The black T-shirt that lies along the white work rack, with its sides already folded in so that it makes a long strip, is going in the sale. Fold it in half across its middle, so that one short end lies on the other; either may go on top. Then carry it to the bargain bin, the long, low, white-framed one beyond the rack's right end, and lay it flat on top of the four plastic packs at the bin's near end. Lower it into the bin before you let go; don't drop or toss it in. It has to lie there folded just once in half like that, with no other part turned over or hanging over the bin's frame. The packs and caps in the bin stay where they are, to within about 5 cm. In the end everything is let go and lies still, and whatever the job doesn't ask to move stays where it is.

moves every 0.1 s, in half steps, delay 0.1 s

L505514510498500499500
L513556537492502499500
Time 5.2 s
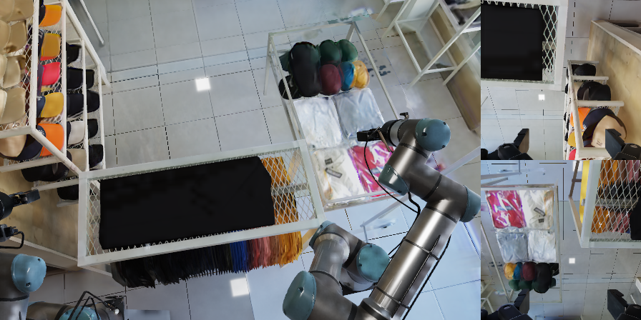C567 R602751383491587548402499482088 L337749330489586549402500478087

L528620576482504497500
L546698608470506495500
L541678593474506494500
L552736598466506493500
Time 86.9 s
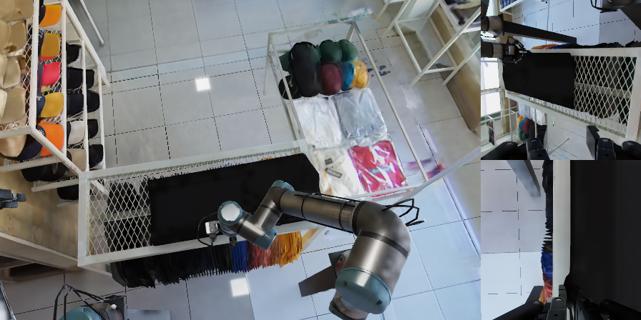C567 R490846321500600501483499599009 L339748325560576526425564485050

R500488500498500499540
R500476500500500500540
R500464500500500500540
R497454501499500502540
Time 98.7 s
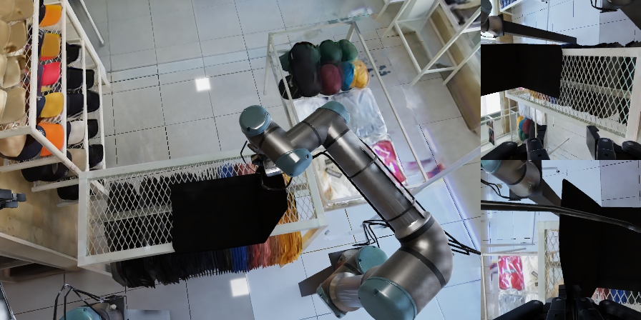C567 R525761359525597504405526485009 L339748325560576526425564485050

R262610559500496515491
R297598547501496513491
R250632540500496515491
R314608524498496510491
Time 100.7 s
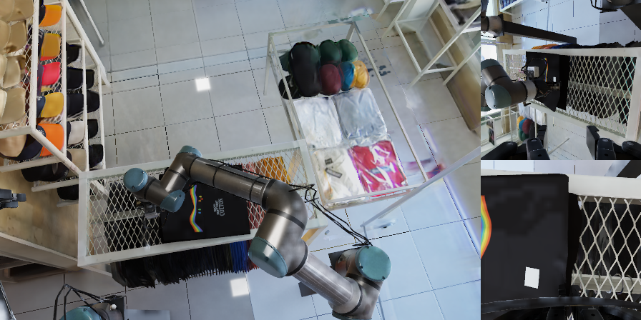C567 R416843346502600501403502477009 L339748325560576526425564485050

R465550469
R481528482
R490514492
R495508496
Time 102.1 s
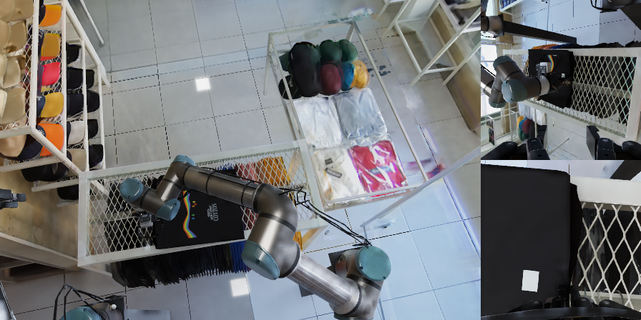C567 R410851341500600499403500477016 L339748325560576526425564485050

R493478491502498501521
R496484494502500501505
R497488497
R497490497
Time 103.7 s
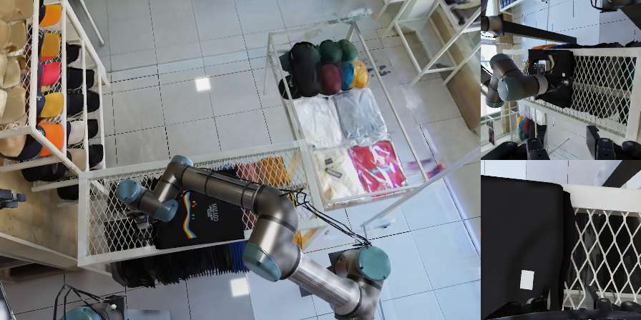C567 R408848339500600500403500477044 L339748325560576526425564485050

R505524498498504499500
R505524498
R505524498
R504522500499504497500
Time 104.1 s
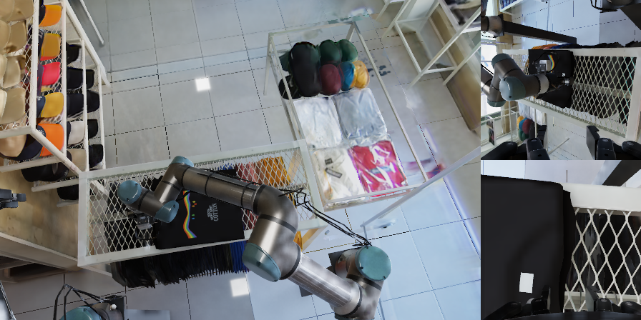C567 R409849339499600500403499478044 L339748325560576526425564485050

R504520500
R504520500
R504518500
R504518500
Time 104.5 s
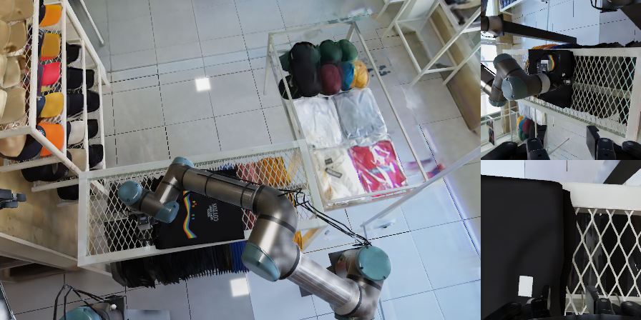C567 R409851339500600500402500479044 L339748325560576526425564485050

R504518500500502500500
R504516500
R504516500
R503516499
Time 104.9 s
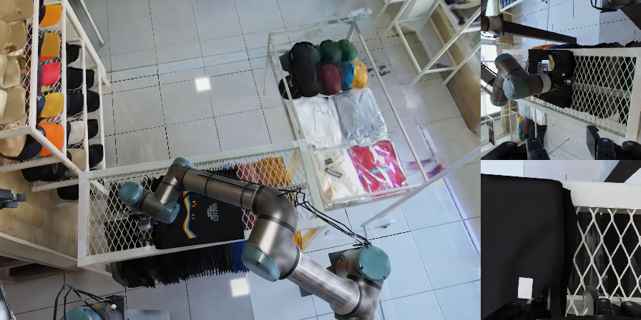C567 R409853338500600500402500480044 L339748325560576526425564485050

R503514499
R503514499500502500500
R504516500
R504516500
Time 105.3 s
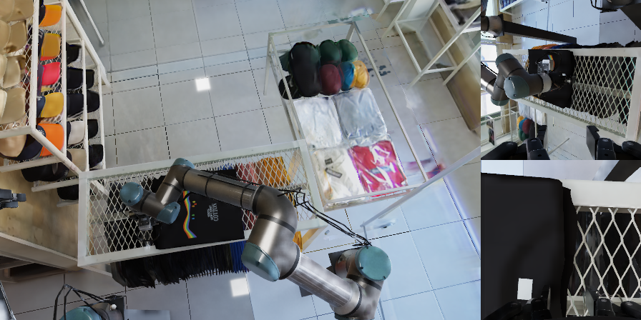C567 R409853338499600500402499480044 L339748325560576526425564485050

R504516500
R504514500
R504512500
R504510500
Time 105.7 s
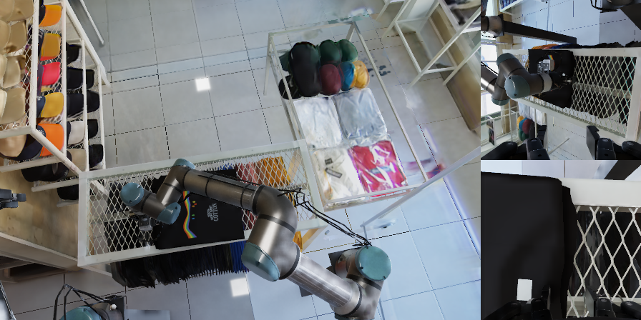C567 R409854338499600500402499480044 L339748325560576526425564485050

R504510500
R504510500
R504510500
R504510500
R504510500
R504510500
R504510500
R504510500
R504510500
R504510500
R504506500499502497460
R503502499499502497460
R504504500499502497460
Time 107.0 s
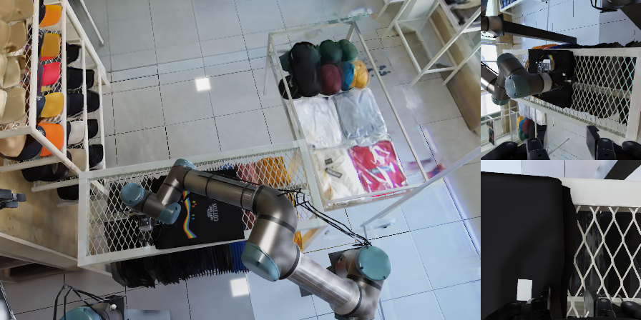C567 R409854338499600500402499481043 L339748325560576526425564485050

R503504499
R503506499498500499473
R505506498499500497486
R503506497499500497490
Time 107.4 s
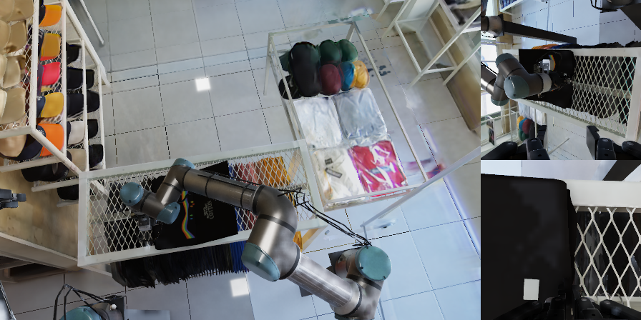C567 R409853338499600500402499481010 L339748325560576526425564485050

R503506497499500497490
R504494500499500504490
R504482500499500508490
R504470500497500512490
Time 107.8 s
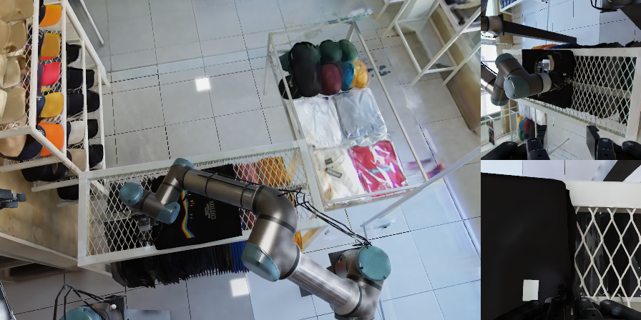C567 R409853338499600500402499481010 L339748325560576526425564485050

R506460500497500514490
R506454502496500516490
R506454502495500517490
R506452502497500518490
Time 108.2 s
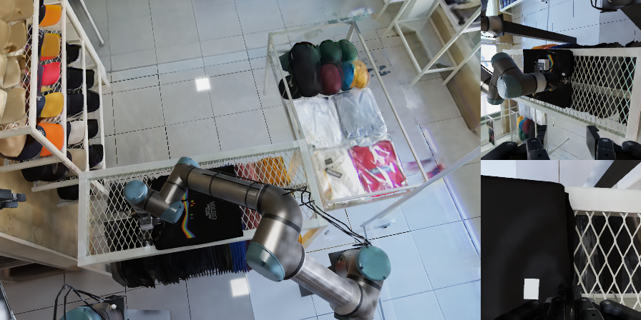C567 R410848338494600499402494481010 L339748325560576526425564485050

R506460502496500516490
R504472501498500510490
R504482501500500506490
R504492501
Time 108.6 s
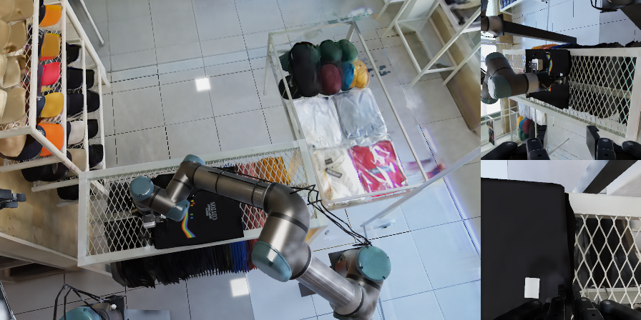C567 R410843338488599497403487481010 L339748325560576526425564485050

R501496503
R501500503
hold
hold
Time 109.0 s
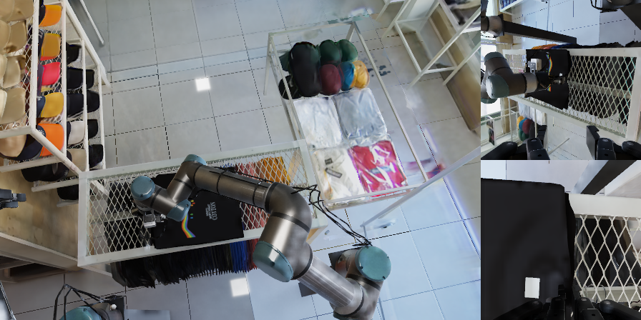C567 R410843338486599498403486481010 L339748325560576526425564485050

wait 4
R478464502497502507490
R420370507495506528490
R357234509491508557490
R366248508490508552490
R397296505492506542490
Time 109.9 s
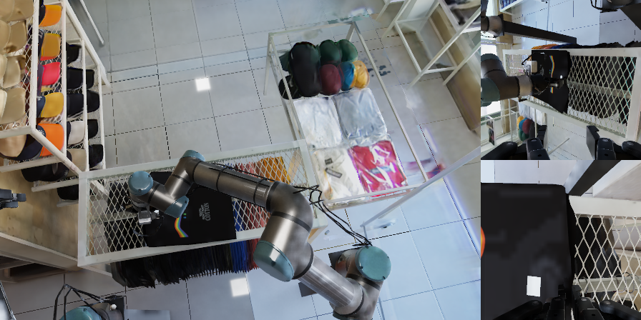C567 R402830339477597496404476483010 L339748325560576526425564485050

R387214499491504557490
R416274495491502544490
R403164486490500563490
R429230485491500550490
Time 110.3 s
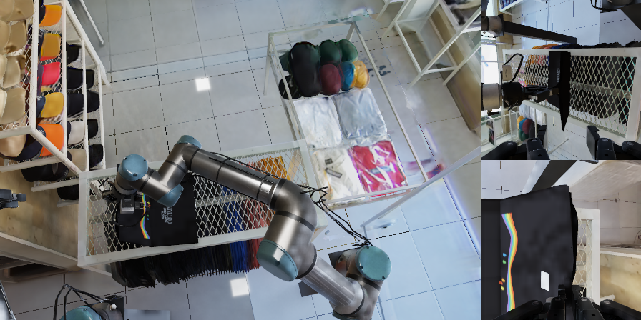C567 R389800340457590493411456487010 L339748325560576526425564485050

R451294487494500538490
R459260478492498542490
R471276476494498538490
R478314479496498533490
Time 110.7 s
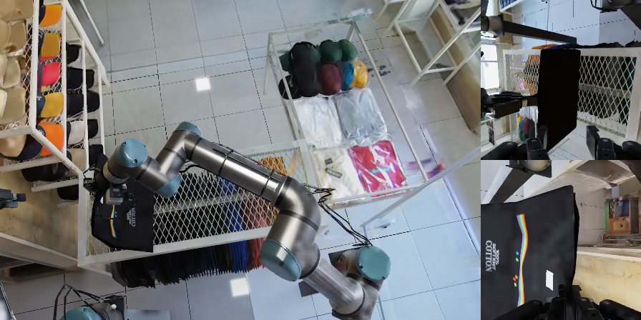C567 R381770338440580490421440488010 L339748325560576526425564485050

R489370485498498523490
R495426490497498512490
R498460495500498506491
R499478497
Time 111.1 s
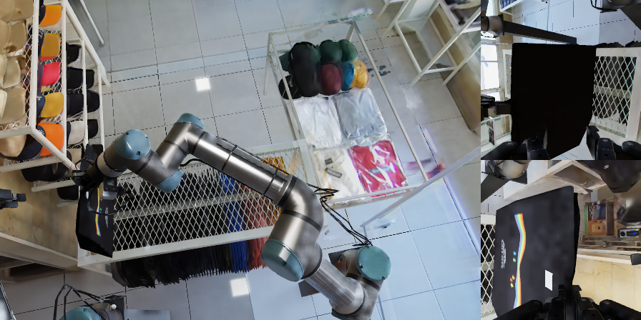C567 R379753336432573489428431488010 L339748325560576526425564485050

R499488497
R500494500
hold
hold
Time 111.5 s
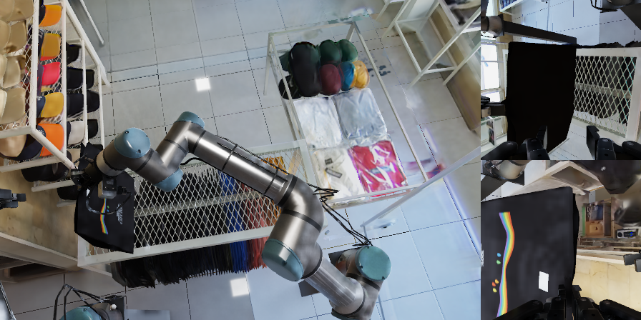C567 R379750336432572488429431488010 L339748325560576526425564485050

hold
R500504500
R500504500
R500504500
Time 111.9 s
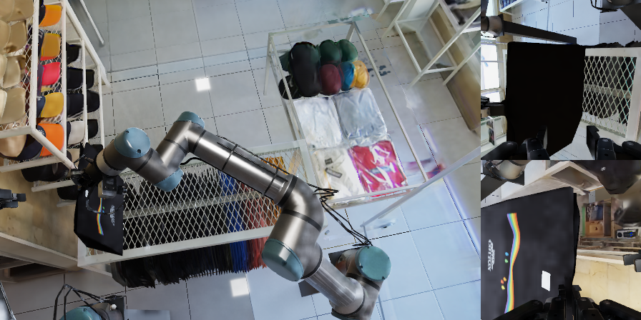C567 R379750336431572488429430488010 L339748325560576526425564485050

R500504500
hold
hold
hold
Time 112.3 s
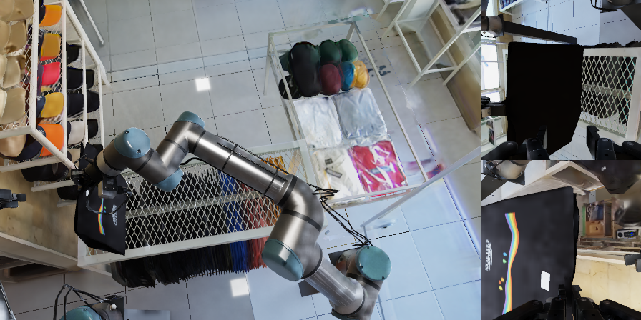C567 R379751336432572488429431488010 L339748325560576526425564485050

hold
hold
hold
hold
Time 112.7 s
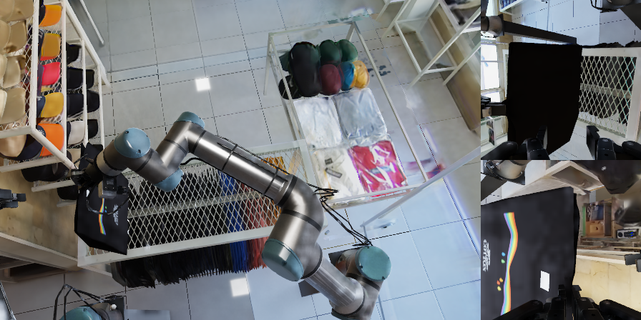C567 R379751336432572488429431488010 L339748325560576526425564485050

hold
hold
hold
hold
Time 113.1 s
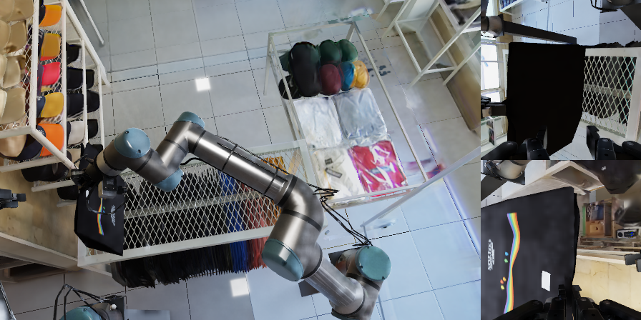C567 R379751336432572488429431488010 L339748325560576526425564485050

hold
hold
hold
hold
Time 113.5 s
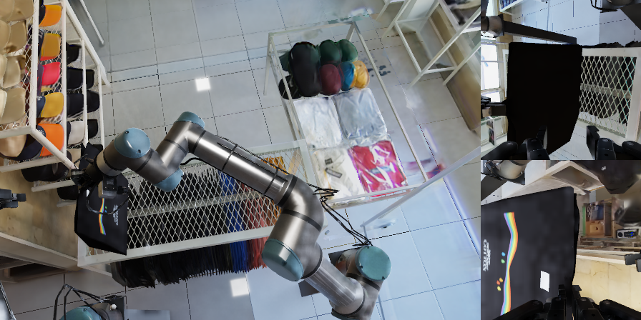C567 R379751336432572488429431488010 L339748325560576526425564485050

hold
hold
hold
hold
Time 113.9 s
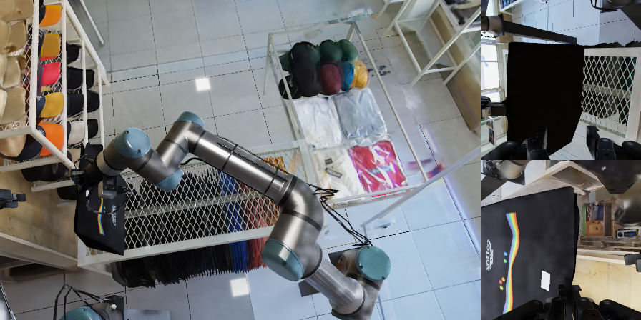C567 R379751336432572488429431488010 L339748325560576526425564485050

hold
hold
hold
hold
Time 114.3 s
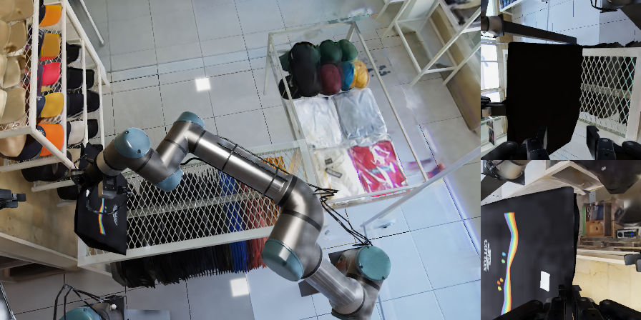C567 R379751336432572488429431488010 L339748325560576526425564485050

hold
hold
hold
hold
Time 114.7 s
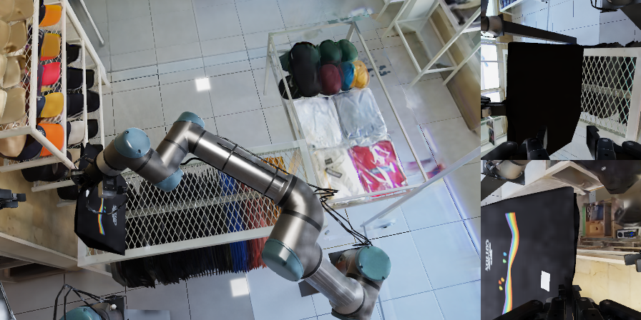C567 R379751336432572488429431488010 L339748325560576526425564485050

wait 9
R503500508
R514502529501500498491
R532506562504500495491
R557510606507500492491
R586514647510500487491
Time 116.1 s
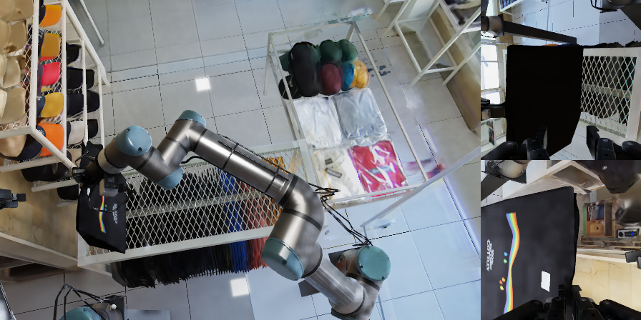C567 R381751338432573489429431487010 L339748325560576526425564485050

R618518688513500484491
R650520720512500479491
R626516678510500485491
R654518693509498482491
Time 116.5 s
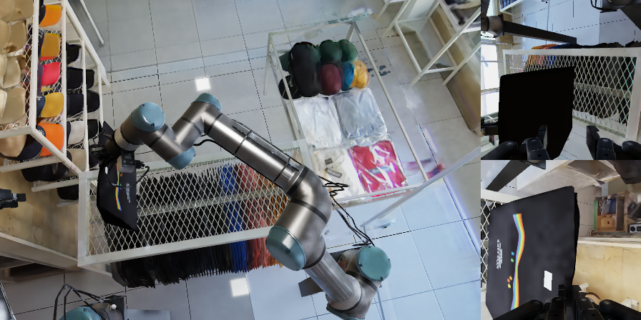C567 R395753362438578493424437484010 L339748325560576526425564485050

R685520708510496480491
R654516666507496483491
R692518685507494481491
R729518695504494478491
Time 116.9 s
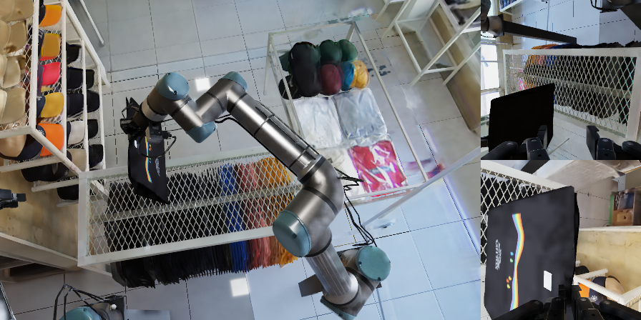C567 R414755384444582495420444481010 L339748325560576526425564485050

R690514656502494484491
R733514666501494481491
R677510619501494487491
R723512628499494487491
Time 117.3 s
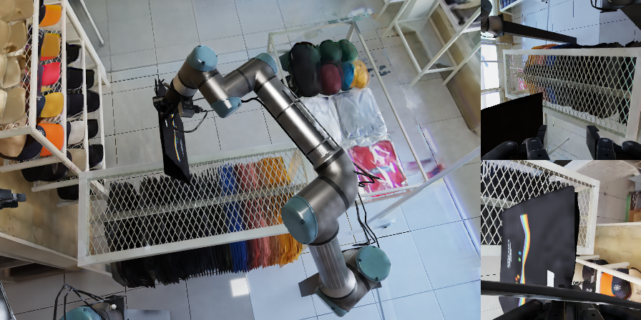C567 R436757403450586495416450478010 L339748325560576526425564485050

R768512633497490486491
R725508605496492488491
R766508604494490489491
R699504569494494493491
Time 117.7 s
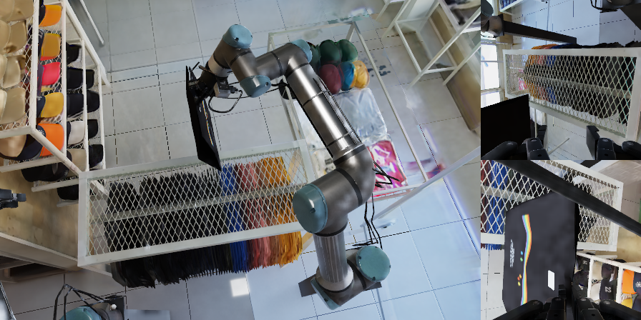C567 R464758418455589493414454475010 L339748325560576526425564485050

R740504566491492494491
R776502556489490496491
R728500542491492496491
R759498530489490500491
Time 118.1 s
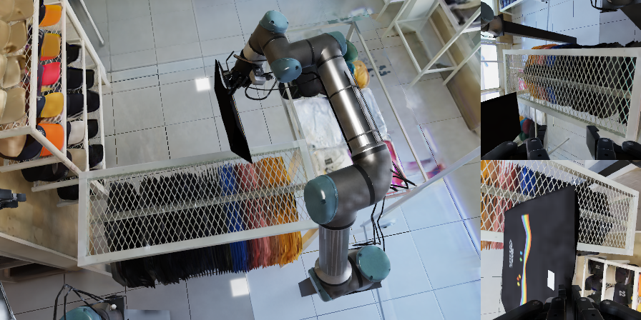C567 R493758427458590488414456474010 L339748325560576526425564485050

R775494511488490504491
R720494504490492505491
R737490487488492508491
R742488470489492513491
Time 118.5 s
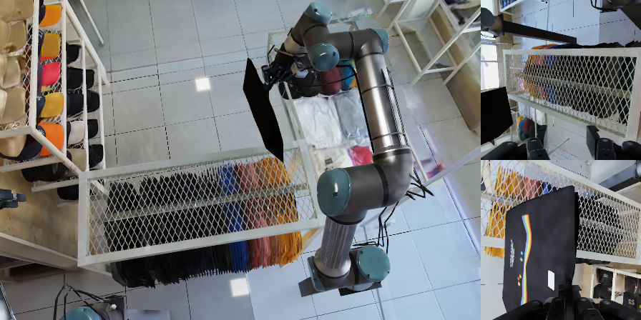C567 R523758429458589482415455472010 L339748325560576526425564485050

R754484453489490517491
R699486458490492513491
R693482445492494516491
R682480436493494519491
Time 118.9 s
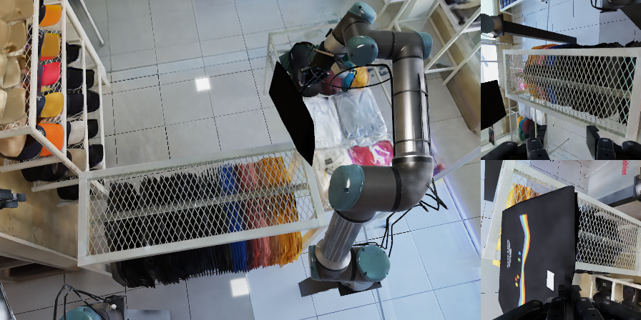C567 R551756425454586477419449471010 L339748325560576526425564485050

R680476424493496523491
R671474419495496524491
R654474419497496525491
R631476422499498523491
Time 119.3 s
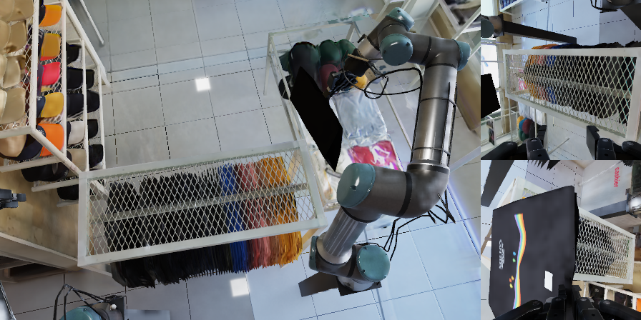C567 R572754417448581473424442471010 L339748325560576526425564485050

R606478432500498522491
R580482443502500518491
R555486457501500513491
R534492473501500509491
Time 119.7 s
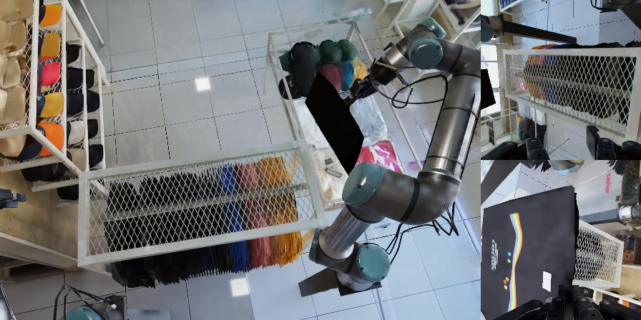C567 R586751409441576473430435471010 L339748325560576526425564485050

R519496484
R510498491
R506500496
hold
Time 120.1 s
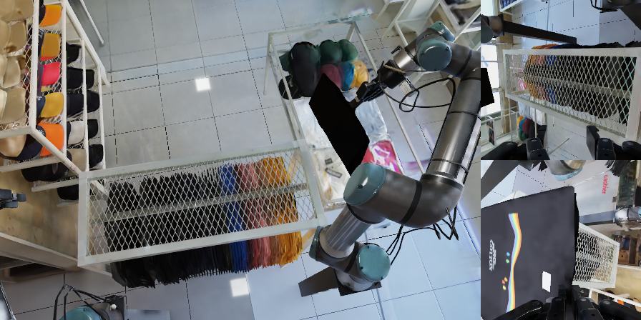C567 R589750406439574473432433470010 L339748325560576526425564485050

hold
hold
R503506508
R516520530505494498491
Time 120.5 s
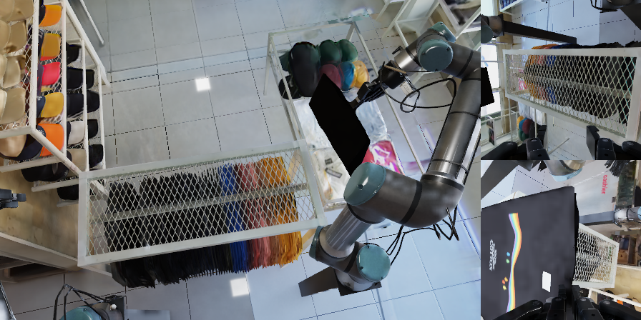C567 R590750406439574473432433470010 L339748325560576526425564485050

R538546562510484495491
R566578605517472494491
R591616645527460491491
R615656684532450489491
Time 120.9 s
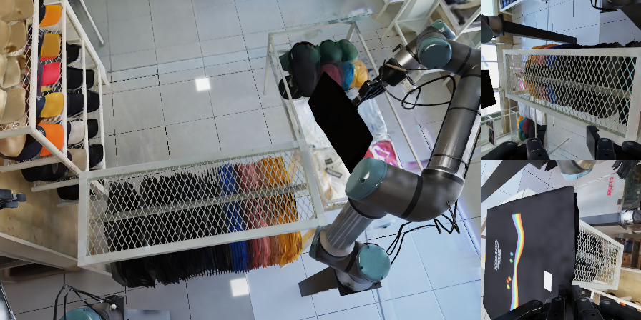C567 R595756414442576472433436462010 L339748325560576526425564485050

R593634652528458489491
R606666674530450488491
R617702694533444487491
R595668659526454489491
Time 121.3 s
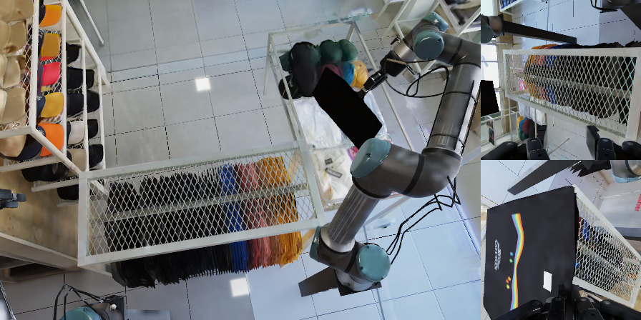C567 R606772432450582472439443444010 L339748325560576526425564485050

R609710682531444486491
R581660635521458489491
R595710659527446487491
R571664620519458490491
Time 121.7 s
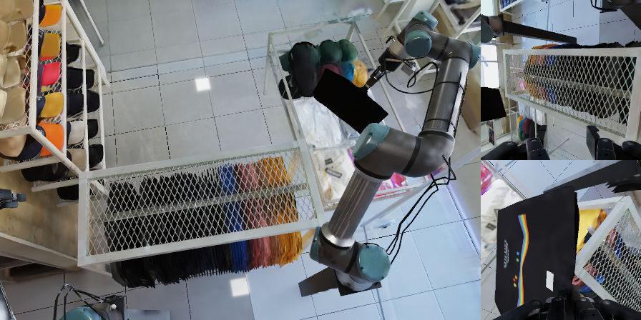C567 R619794452460587472450454426010 L339748325560576526425564485050

R586718647525446486491
R566670612517460489491
R581726635520448486491
R559676601515460489491
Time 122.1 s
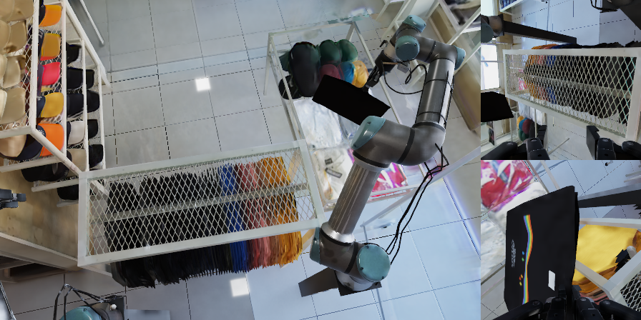C567 R629817468469591473464463414010 L339748325560576526425564485050

R572732618518448486491
R553680589515460489491
R561730601517450485491
R566766605517442483491
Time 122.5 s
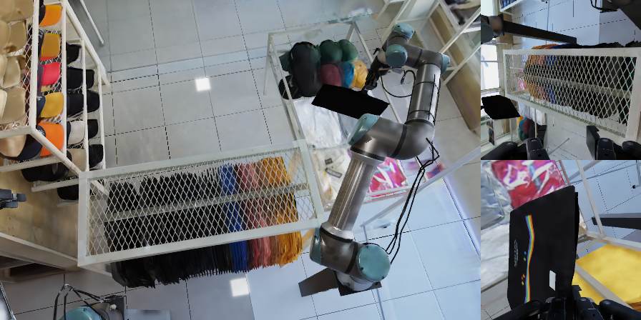C567 R637841481479594475480471407010 L339748325560576526425564485050

R553720583514452486491
R554744581515448484491
R550750569513446484491
R535698552510458487491
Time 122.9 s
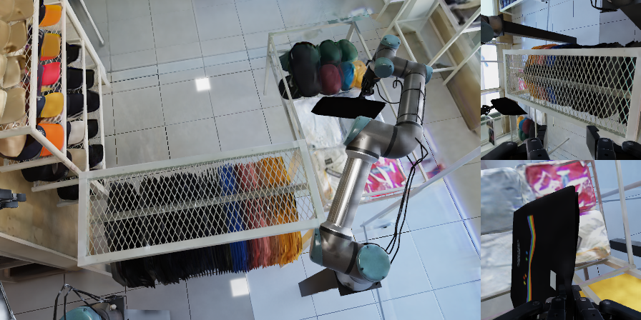C567 R644869492490597478499478403010 L339748325560576526425564485050

R534700545510458487491
R527686534508462486491
R523668528507464488491
R516634519506472490491
